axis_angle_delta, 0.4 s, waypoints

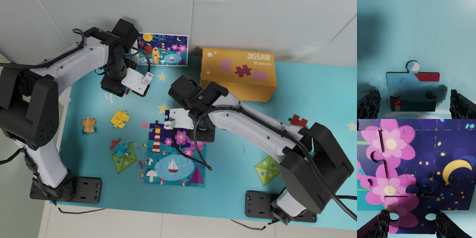R 199 -68 41, 0 -2 -100, 100 0 0, 44. L 332 184 18, 0 0 -100, -95 31 0, 64. Camera 3 -17 854, 27 2 -96, 8 -100 0

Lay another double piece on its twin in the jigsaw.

right gripper: 3.4
left position: -0.2 0.0 -0.3; rotation: 0.43 0.89 0.13 0.8; gripper: 6.7
